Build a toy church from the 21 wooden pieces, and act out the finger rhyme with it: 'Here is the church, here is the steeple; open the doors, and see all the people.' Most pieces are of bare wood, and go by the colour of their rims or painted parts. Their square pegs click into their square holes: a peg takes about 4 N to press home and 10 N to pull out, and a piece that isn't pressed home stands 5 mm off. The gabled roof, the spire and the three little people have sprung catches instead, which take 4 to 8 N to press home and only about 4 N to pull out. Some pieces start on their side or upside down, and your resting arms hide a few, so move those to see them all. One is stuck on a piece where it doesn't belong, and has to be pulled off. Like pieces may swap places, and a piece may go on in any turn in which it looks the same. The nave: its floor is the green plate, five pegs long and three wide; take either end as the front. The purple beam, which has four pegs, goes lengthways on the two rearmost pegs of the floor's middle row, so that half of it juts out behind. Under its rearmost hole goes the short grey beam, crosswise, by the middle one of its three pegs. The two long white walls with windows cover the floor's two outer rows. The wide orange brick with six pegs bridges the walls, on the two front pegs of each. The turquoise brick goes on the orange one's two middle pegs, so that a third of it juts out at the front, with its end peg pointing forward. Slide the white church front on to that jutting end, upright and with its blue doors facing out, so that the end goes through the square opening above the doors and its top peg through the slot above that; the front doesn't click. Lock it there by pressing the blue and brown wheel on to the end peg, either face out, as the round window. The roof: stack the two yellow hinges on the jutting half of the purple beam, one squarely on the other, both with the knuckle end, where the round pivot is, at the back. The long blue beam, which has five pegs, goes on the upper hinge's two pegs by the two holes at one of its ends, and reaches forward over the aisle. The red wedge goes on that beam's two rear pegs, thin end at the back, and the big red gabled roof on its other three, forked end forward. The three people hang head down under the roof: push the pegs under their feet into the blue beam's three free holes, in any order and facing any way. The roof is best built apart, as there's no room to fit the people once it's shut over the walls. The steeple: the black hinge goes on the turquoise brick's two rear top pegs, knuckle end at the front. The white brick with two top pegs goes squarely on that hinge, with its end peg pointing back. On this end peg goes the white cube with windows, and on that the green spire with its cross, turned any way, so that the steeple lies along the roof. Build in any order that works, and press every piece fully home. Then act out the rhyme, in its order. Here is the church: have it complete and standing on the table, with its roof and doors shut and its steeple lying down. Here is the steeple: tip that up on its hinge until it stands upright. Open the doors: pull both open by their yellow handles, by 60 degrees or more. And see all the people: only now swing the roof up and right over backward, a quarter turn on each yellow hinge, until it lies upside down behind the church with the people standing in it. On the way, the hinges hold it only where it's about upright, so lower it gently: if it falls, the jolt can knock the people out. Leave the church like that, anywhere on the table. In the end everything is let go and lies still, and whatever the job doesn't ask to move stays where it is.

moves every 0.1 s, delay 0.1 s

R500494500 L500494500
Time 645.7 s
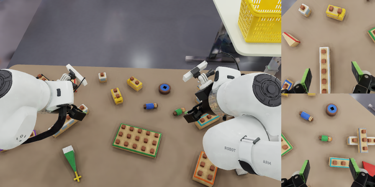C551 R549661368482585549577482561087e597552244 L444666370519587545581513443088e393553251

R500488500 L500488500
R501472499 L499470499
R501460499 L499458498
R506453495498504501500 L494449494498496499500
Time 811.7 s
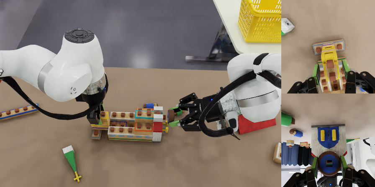C551 R528669362414550503496500400051e595556272 L465672364500600499503501600052e405556273

L500508499
L500505500
hold
hold
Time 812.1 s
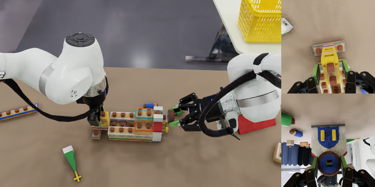C551 R528669362414550503496500400051e595556272 L465674364500600499503501600052e405557274

hold
L500500499500500500460
L500500499500500500460
L500500500500500500460
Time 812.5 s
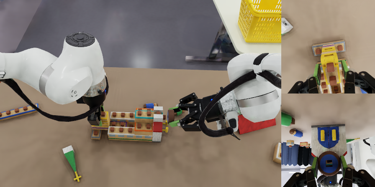C551 R528669362414550503496500400051e595556272 L466674364500600499503501600043e405557274

L500499500500500500462
L500500499500500500469
L500500499500500500469
L500500499500500500520
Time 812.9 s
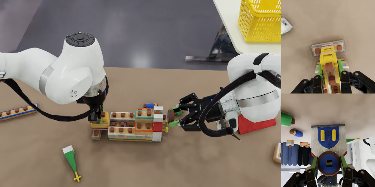C551 R528669362414550503496500400051e595556272 L466674364500600499503501600032e405557274

L500500500500500500520
L500500500500500500520
L500499501500500500513
L500495501
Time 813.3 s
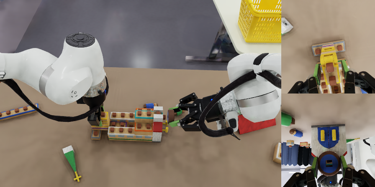C551 R528669362414550503496500400051e595556272 L466674363500600499503501600050e405557274

L500491501
L500481500
L501473500500501500500
L506471500501506500500
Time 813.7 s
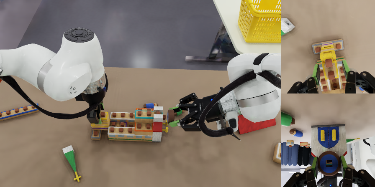C551 R528669362414550503496500400051e595556272 L466669364500600500503500600052e405556272

L510474499502510500500
L515483499503514500500
L516486500503517500500
L517487501504518501500
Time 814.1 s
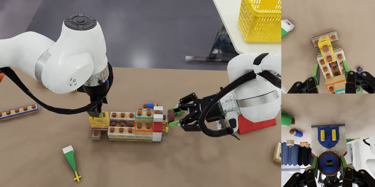C551 R528669362414550503496500400051e595556272 L470659363500600503520497598052e404555268

L517487502504518501500
L518487501504517502500
L518487501504517501500
L518487501504518502500
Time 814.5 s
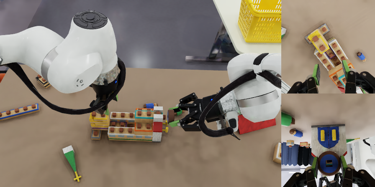C551 R528669362414550503496500400051e595556272 L478654363500600509545492589052e405555267

L517488501504518502500
L518487501504518503500
L518487502504518503500
L518487502504517503500
